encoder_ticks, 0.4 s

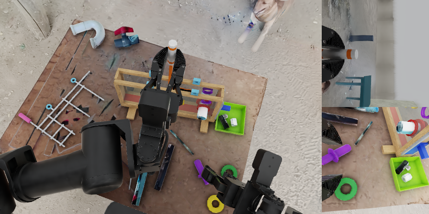R joints -21 -60 59 -128 -103 18 -47, 328 -93 64, 40 38 -84, 11 -93 -36, 55. L joints -13 31 -46 -134 30 24 71, 486 114 327, 98 17 -2, 17 -98 0, 18. Camera 151 5 845, 37 15 -92, 37 -93 0
1812,1368,2715,596,877,2255,1515,55,1904,2397,1523,527,2387,2323,2853,18

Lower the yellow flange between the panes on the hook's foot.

1795,1386,2745,565,871,2310,1370,62,1874,2365,1577,450,2451,2453,2883,0
